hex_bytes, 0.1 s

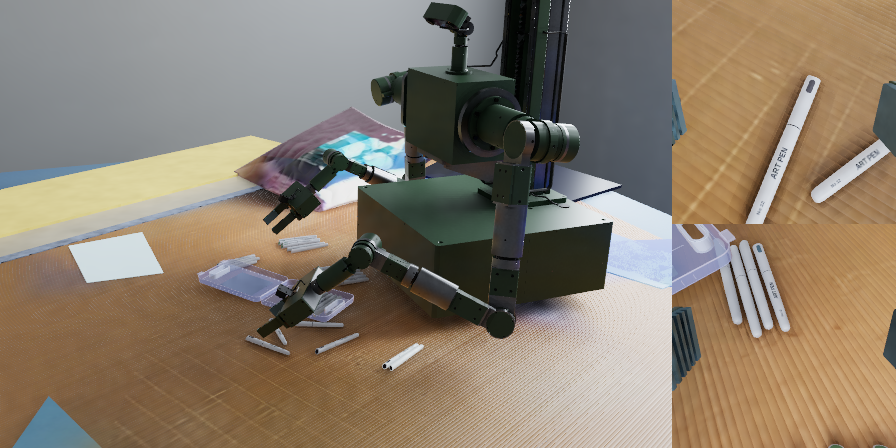R -194 777 2127, -73 61 -30, -37 1 93, 86. L -152 797 1530, -73 65 22, 22 -7 97, 86. Camera 876, 0 34 94, 100 0 0

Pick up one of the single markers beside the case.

8008008008008008000007FE83E8187896D78F000F
